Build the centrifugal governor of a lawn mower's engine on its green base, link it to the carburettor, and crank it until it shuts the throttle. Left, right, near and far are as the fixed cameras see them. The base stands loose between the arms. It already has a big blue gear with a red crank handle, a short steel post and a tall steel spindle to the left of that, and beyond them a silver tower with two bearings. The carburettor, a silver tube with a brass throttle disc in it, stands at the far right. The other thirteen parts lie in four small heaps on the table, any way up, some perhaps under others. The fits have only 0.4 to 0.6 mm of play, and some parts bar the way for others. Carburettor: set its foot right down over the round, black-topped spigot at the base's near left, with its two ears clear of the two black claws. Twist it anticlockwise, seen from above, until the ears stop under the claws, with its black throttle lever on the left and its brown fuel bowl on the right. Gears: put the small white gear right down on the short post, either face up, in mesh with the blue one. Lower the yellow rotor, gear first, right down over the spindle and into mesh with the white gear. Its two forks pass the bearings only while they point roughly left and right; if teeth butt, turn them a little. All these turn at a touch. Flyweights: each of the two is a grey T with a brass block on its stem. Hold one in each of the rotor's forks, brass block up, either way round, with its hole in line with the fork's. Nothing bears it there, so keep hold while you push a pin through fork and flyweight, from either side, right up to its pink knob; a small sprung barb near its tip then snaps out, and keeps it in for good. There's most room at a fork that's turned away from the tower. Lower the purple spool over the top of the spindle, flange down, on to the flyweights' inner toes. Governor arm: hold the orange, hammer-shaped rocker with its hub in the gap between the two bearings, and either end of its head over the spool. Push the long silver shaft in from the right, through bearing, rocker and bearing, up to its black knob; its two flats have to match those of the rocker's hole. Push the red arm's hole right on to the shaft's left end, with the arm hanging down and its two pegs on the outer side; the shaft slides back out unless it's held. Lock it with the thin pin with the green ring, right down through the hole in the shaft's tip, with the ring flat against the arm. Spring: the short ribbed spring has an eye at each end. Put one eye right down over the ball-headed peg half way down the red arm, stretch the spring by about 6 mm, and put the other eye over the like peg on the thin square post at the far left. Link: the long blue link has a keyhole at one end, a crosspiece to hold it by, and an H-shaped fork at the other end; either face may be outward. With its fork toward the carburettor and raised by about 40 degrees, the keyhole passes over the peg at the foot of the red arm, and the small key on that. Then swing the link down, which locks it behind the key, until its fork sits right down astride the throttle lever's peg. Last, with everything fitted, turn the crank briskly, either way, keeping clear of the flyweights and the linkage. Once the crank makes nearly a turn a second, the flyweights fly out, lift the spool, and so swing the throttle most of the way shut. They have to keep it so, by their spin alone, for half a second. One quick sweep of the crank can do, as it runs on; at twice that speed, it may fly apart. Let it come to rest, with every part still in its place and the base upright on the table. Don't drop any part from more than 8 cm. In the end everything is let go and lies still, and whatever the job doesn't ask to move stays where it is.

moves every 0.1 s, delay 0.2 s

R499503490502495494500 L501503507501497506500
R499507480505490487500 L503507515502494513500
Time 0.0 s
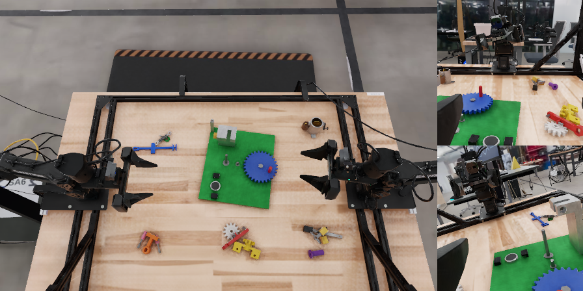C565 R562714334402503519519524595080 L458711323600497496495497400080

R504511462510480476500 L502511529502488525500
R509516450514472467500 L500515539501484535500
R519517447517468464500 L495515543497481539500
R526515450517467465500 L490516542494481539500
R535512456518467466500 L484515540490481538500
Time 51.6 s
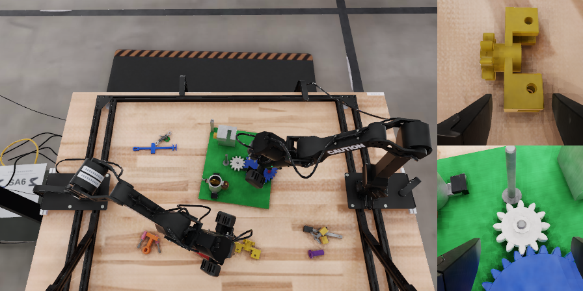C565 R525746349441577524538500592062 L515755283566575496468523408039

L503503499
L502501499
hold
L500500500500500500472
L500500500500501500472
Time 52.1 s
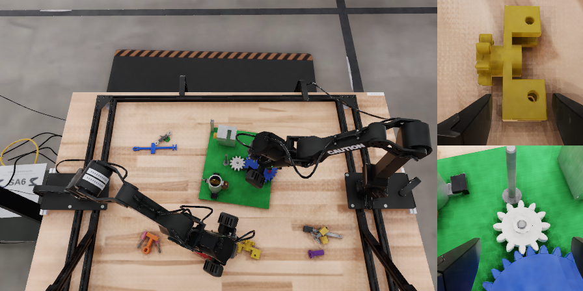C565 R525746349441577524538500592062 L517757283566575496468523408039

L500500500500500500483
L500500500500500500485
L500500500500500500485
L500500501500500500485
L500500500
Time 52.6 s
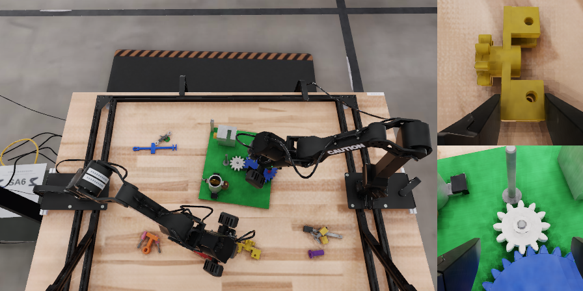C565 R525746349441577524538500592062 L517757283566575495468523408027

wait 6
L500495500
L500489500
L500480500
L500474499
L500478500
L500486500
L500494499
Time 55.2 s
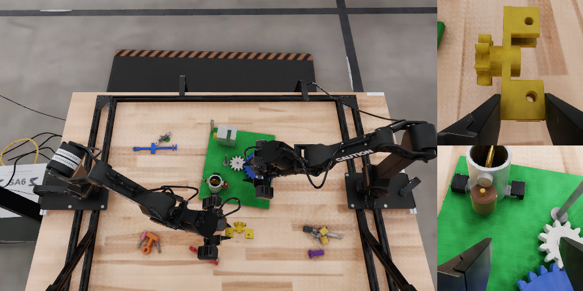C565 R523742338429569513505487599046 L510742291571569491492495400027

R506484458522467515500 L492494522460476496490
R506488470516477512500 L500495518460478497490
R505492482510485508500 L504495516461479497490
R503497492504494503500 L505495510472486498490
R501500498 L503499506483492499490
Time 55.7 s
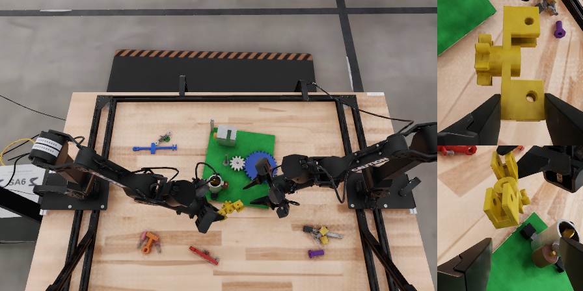C565 R524734317414550486458447574046 L505737304583553483533428439027

L501500502493497500490
hold
hold
hold
hold
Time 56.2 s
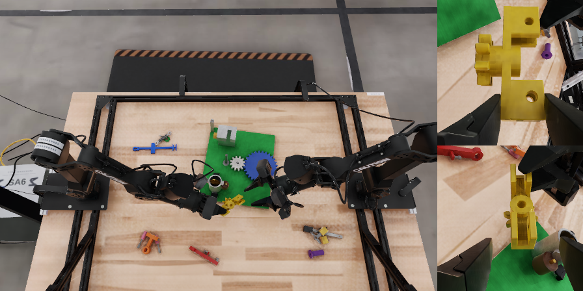C565 R525733315414549484456445571046 L506736306586548482539417460027

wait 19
R496501500500500501486
R493505499500500500486
R488507498500500501492
R484510498
R485509497
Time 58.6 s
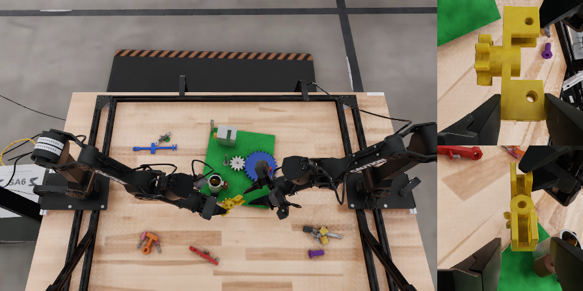C565 R523735315414548484456445571033 L506736306586548482539417460027

R488506497
R491504498
R491503499
R493502499
R495501499
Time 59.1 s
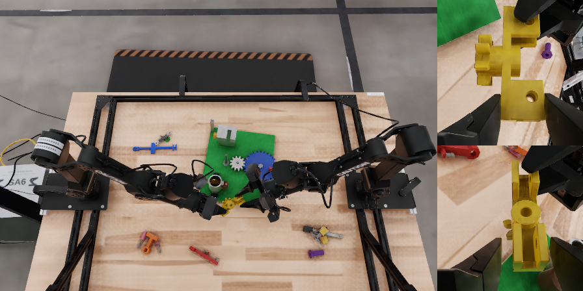C565 R517739314414548484456445571033 L506736306586548482539417460027

R498500499
hold
hold
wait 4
R500500500500500500475
R500500500500500500475
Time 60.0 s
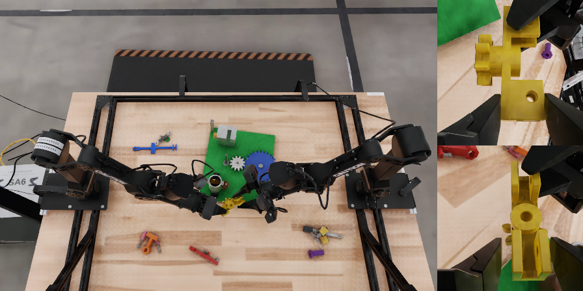C565 R515739314414548484456445571033 L506736306586548482539417460027

R500500500500500500486
R500501500500500500487
R499500500500500500487
R500500500500500500487
hold
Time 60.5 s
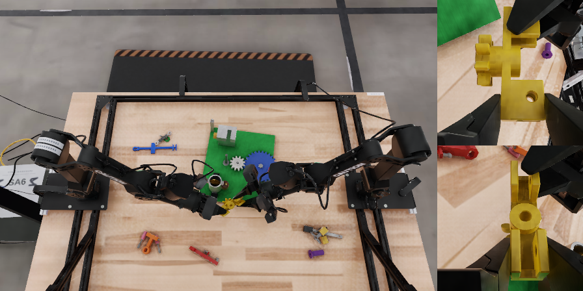C565 R515739314414548484456445571021 L506736306586548482539417460027

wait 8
L501500500500500499514
L501500500500500499511
L500500500500500500509
L499502500
hold
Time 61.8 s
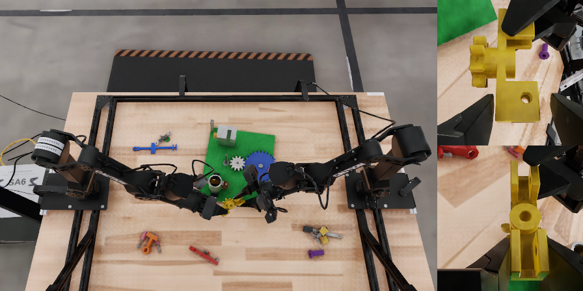C565 R515739314414548484456445571021 L506736306586547482537416460037

hold
hold
hold
L494498501
L490494502
L482490504
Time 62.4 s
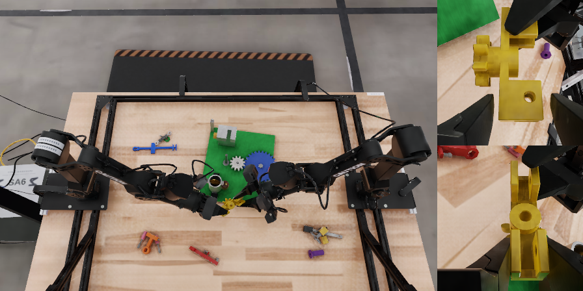C565 R515739314414548484456445571021 L506736306586548482538417460037

L476487505
L480490504
L487494502
L495496501
hold
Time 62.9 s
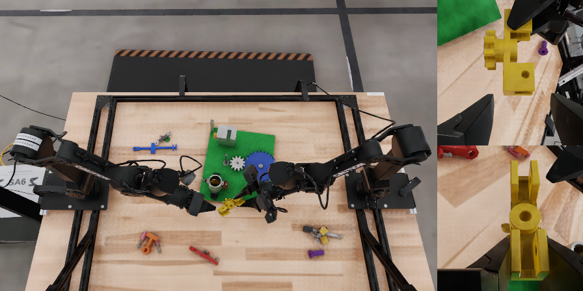C565 R515739314414548484456445571021 L497731308586548482538417460037

hold
hold
R496494508497503499490 L492497504507500500500
R491488517494506497490 L483494508515500499500
R487477535487513494490 L466491517528501499500
R486469546482518492490 L454489525538501500500
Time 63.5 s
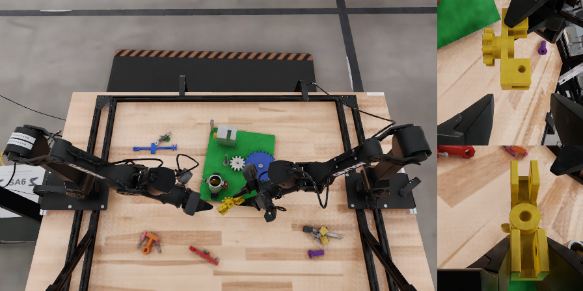C565 R514738316414549486458447573021 L495730309586548484537419455037

R493471556478522490490 L448493530543501502500
R499476559477523489490 L448495532544502503500
R508487560475525488490 L451498533541502504500
R514495559475526488490 L455501533539502505500
R511509535484516493490 L469502524528501504500
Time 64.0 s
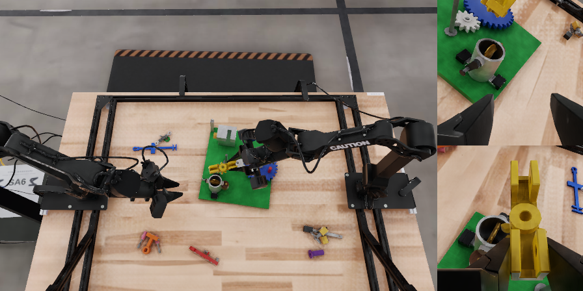C565 R511726341419559497483481597021 L472725322586550514535465413037

R504518512494505498490 L480502515517501503500
R500517499 L492500507507500501500
R499510500 L497500503
R500504500
hold
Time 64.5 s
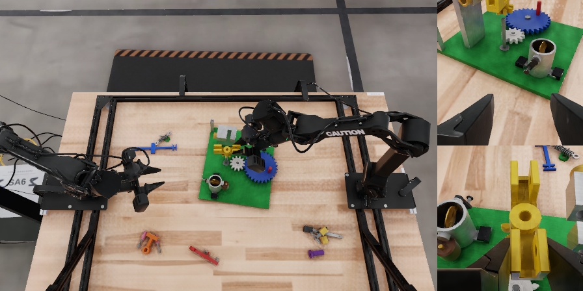C565 R514731353424565500501500600021 L460725331584546529533500406037

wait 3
R500501500
R500503500
R500505499
R500506499
R500504500
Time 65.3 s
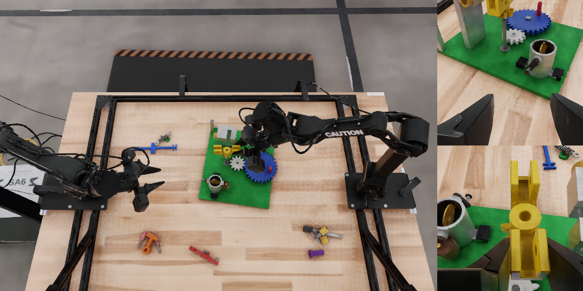C565 R515732353424565500501500600021 L460725331584546529533500406037

R500503500
R500505500
R500506501
R499505501
R499506501
